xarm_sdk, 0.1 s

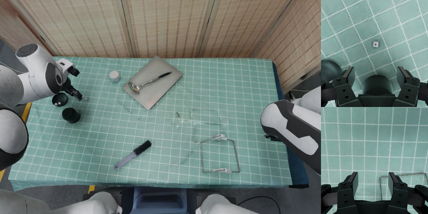R 326 -442 182, -1 0 -100, -100 6 1, 44. L 507 432 104, -1 0 -100, -49 -87 0, 61. Camera 139 -15 874, 37 2 -93, 2 -100 -1
right.set_servo_cartesian([325.9, -441.9, 181.8, 179.7, 0.1, -93.6])
right.set_gripper_position(442)
left.set_servo_cartesian([507.4, 432.1, 103.9, 179.7, 0.7, -29.2])
left.set_gripper_position(612)

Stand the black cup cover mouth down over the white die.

right.set_gripper_position(443)
left.set_servo_cartesian([455.5, 456.1, 107.0, 180.1, 0.0, -27.2])
left.set_gripper_position(850)
